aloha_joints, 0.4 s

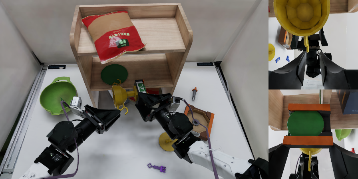R joints 34 84 36 50 2 96, 350 -28 246, 85 53 3, -3 10 -99, 78. L joints -30 58 31 24 11 -85, 278 68 267, 76 -65 -5, -1 -9 100, 27. Camera 0 11 831, 56 -2 -83, -1 -100 2
[-0.532, 1.006, 0.534, 0.427, 0.184, -1.490, 0.30, 0.600, 1.464, 0.621, 0.876, 0.040, 1.676, 0.88]

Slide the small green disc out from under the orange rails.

[-0.514, 0.968, 0.508, 0.387, 0.202, -1.487, 0.31, 0.600, 1.464, 0.622, 0.876, 0.040, 1.678, 0.42]
